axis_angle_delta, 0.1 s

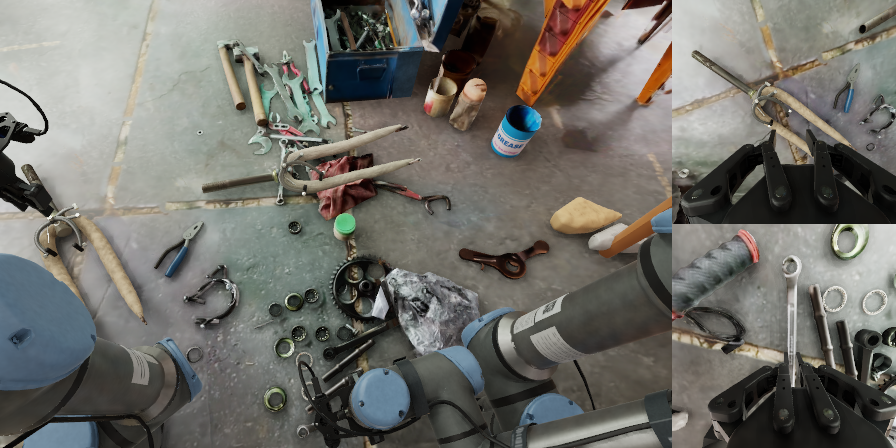R 54 -94 -6, 0 0 -100, 95 31 0, 13. L 427 570 181, -1 0 -100, -26 -97 1, 48. Camera 12 -6 880, 47 -4 -88, -2 -100 4

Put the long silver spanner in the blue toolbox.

right position: 0.0 0.0 1.4; rotation: 0.00 0.00 -1.00 7.0; gripper: 0.0
left position: 0.0 0.0 0.0
